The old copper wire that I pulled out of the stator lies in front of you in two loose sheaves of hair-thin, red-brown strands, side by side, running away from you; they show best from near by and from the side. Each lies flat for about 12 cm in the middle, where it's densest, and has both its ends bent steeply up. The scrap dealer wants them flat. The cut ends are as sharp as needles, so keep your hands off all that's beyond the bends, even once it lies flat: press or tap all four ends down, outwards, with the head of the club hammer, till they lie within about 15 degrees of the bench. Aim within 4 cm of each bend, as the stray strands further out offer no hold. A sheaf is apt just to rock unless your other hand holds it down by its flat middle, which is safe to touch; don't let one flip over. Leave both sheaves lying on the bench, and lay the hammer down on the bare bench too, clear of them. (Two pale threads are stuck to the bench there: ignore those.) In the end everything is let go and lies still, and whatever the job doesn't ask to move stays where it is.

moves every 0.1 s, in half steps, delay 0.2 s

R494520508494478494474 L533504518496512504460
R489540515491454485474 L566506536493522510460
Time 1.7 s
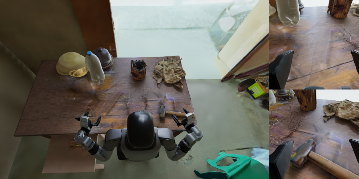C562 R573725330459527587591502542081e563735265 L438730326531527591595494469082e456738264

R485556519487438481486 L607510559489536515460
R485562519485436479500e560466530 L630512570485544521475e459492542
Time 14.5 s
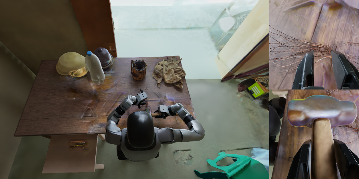C562 R538748329425566495494502600029e589703291 L524755357568570522531499405023e466731317

R444490503502480500490 L382478461505518490500
R446490505502480500490 L408476470507516490500
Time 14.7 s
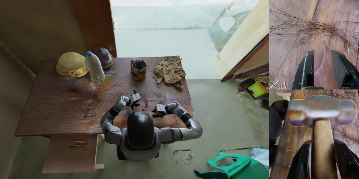C562 R531747329425565488486502599029e587706295 L509754353568571519529498404023e454730312

R448490503500480500490 L429476480508512493500
R466492504502488500490 L466478492506508492500
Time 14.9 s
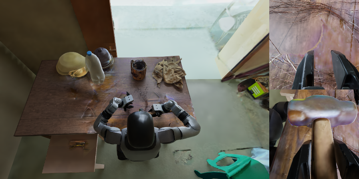C562 R526746329426565483479502598029e585709299 L498754349569571516525497403023e446729306

R486494505e491512511 L486484501506504494500
R498496506 L500488504504502496500
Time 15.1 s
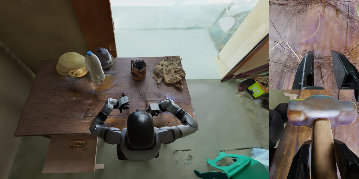C562 R522746329427565479474502596029e584710302 L492753347570570514522498402023e442727302

R495490510 L500490502
R495488512506500504490 L500492502
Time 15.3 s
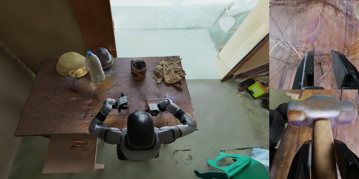C562 R521747329428566477472503596029e583711303 L491752347571569514521499402023e441727302

R493488510504500504490 L500492502
R494488508 L500494502
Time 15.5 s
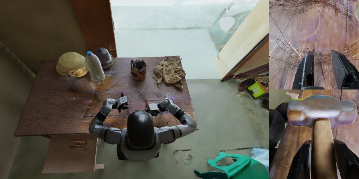C562 R521747329428566477473503596029e583712303 L491752347571569514521499402023e441727301

R496492506 L500494500
R498496502 L500496500
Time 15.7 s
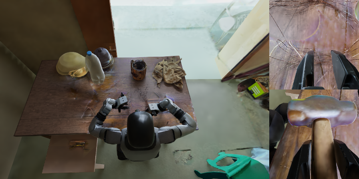C562 R521746329428565477472503596029e583712303 L491752347571569515521499402023e441727301

hold
hold
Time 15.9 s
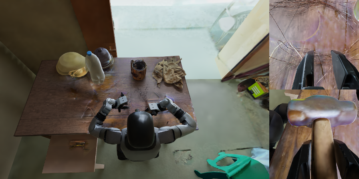C562 R521746330427565478472501596029e583712304 L491751347572568515521499402023e441727301

hold
hold
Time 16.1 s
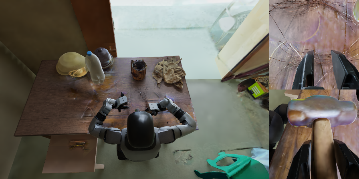C562 R521745330427565478472501596029e583712304 L492751347572568515521500402023e441727301

R476500499 L498528502
R454500495 L496554502
R436504490 L496562502
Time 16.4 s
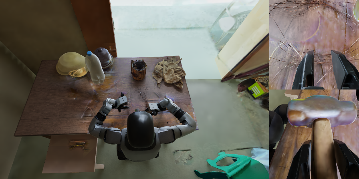C562 R520745330427565478473502596029e582712304 L492751347572568515521499402023e441727301

R439508484 L496552504
R449520485 L498542502
